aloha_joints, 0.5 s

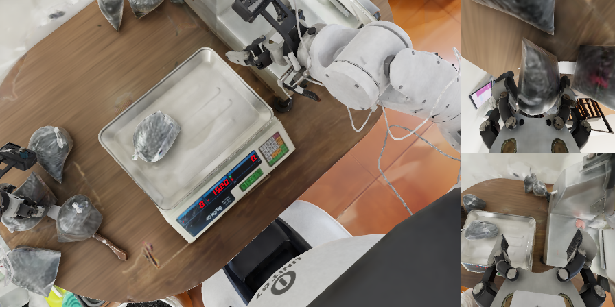R joints -66 -40 80 -136 -50 30 75, 457 -243 297, 82 12 -56, 17 -99 3, 120. L joints 2 -69 30 -28 6 -52 -48, 557 340 50, 1 -1 -100, -87 -49 -1, 82. Camera 225 -1 875, 14 -12 -98, -65 -76 0
[0.033, -1.199, 0.524, -0.480, 0.109, -0.901, -0.843, 0.69, -1.154, -0.700, 1.392, -2.368, -0.873, 0.526, 1.309, 1.00]

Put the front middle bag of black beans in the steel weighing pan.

[-0.176, -1.041, 0.489, -0.911, -0.073, -0.627, -1.103, 0.35, -1.154, -0.700, 1.392, -2.368, -0.873, 0.526, 1.309, 1.00]
